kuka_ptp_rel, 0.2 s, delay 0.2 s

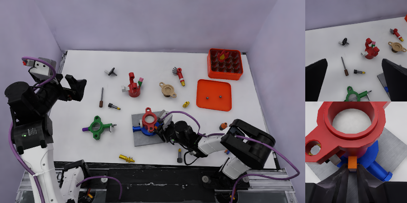R joints 52 91 19 48 -1 1, 222 -13 49, 55 73 -41, 80 -60 -1, 12. L joints 18 46 69 -31 35 0, 260 287 401, 95 -29 -12, -28 -96 8, 87. Camera -166 15 965, 51 0 -86, 0 -100 0

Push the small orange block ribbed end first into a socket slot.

R: PTP_REL {A1 -0.02, A2 0.00, A3 0.08, A4 -0.13, A5 -0.06, A6 0.02}
R: GRIP(0.0)
